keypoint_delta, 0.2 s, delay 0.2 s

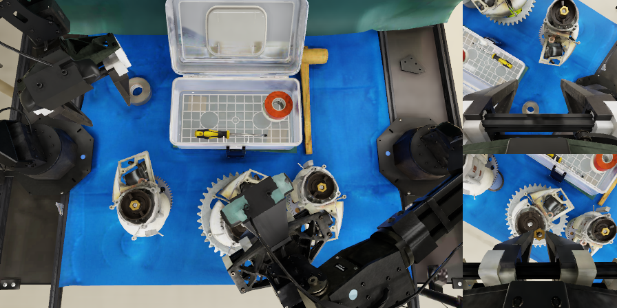R 48 520 -15, -22 92 34, 86 1 51, 17. L -209 477 178, 22 90 -37, -86 1 -51, 62. Camera 784, 0 98 21, 100 0 0

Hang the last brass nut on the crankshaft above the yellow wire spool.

R492501485510499511482499494 L500500500496500498504500503
